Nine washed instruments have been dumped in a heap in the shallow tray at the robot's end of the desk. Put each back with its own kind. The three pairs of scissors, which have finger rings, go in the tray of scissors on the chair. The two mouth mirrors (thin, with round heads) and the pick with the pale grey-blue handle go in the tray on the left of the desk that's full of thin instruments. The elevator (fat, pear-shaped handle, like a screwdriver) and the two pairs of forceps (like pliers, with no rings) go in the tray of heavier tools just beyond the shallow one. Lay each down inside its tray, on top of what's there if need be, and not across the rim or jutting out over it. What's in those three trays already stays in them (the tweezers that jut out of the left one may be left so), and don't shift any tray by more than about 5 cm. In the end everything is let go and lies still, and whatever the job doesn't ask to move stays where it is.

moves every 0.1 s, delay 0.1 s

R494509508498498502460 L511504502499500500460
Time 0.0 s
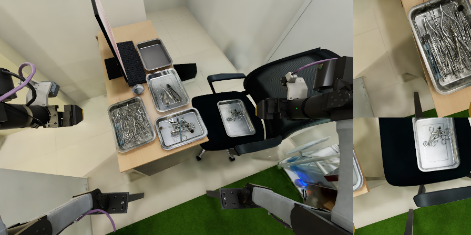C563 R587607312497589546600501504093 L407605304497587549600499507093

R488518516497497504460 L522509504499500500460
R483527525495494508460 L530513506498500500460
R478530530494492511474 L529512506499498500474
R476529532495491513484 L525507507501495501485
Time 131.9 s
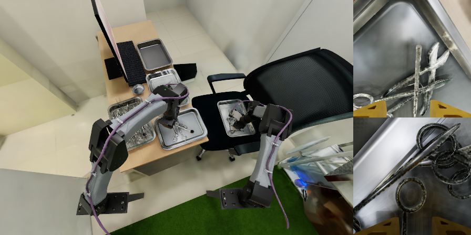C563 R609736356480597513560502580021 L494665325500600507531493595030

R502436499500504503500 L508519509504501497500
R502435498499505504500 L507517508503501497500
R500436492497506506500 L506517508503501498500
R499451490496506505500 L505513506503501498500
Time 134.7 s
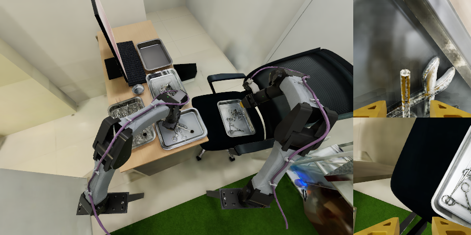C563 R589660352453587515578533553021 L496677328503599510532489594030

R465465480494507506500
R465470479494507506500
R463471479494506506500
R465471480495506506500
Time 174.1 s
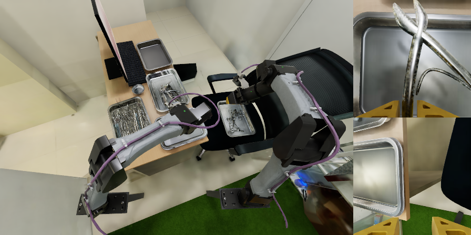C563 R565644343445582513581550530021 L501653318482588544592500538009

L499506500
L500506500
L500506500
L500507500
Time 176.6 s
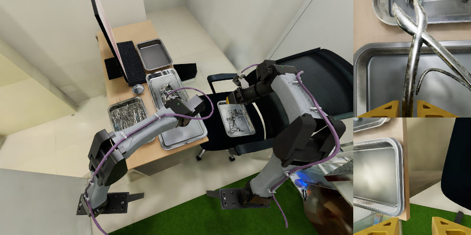C563 R565644343445582513581550530021 L495656329479586546594506532009

L504493546502521497500
L507491544502521496500
L506493547503521496500
L506494549504521497500
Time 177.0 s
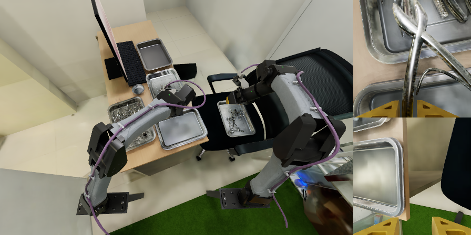C563 R565644343445582513581550530021 L490658343484586548598510515009

L507494546504520497500
L508498547504520496500
L508500547505521496500
L508501547505521496500
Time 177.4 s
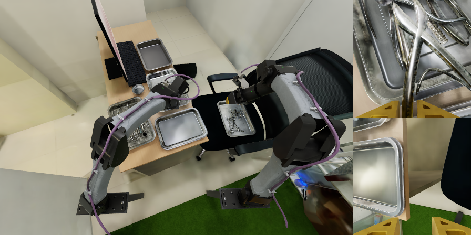C563 R565644343445582513581550530021 L487662355489586550599513499009

L510506545506519495500
L512507542507517495500
L515506537507516494500
L516499530507513493500
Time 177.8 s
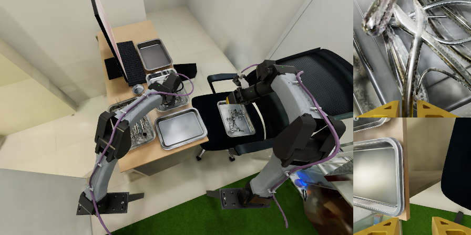C563 R565644343445582513581550530021 L485669364493586551598516486009

L517495527507509492500
L517492525507507491500
L516492524507505491500
L514494521506504491500
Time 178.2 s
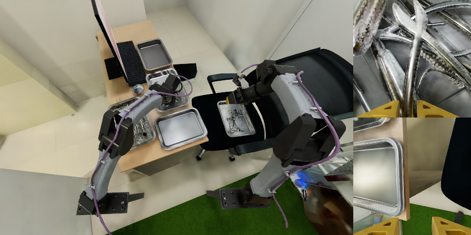C563 R565644343445582513581550530021 L486674368496585552596517479009

L513493520505503491500
L513493519505503491500
L512496518505503492500
L511499515504503492500
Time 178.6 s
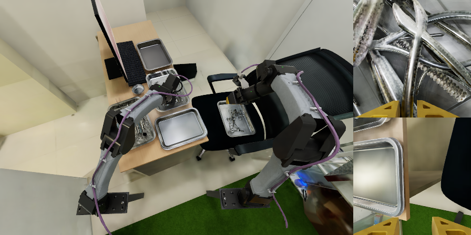C563 R565644343445582513581550530021 L487675371497584553596517479009

L510501515503502492500
L509501513502502493514
L508502511502502493513
L508499509501502493508
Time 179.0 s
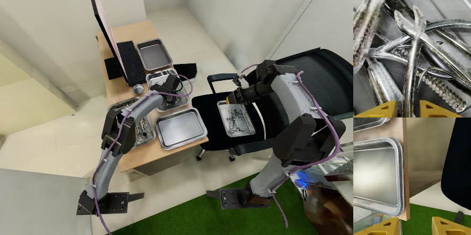C563 R565644343445582513581550530021 L487676372498584555596516479017

L509496508501502493500
L508496507501502493500
L508496507501502493500
L507496507501502494500
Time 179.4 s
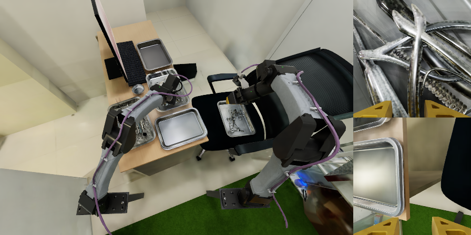C563 R565644343445582513581550530021 L487676373499584555597515479021

L507496505501502496500
L506497503501501497500
L504499500
hold
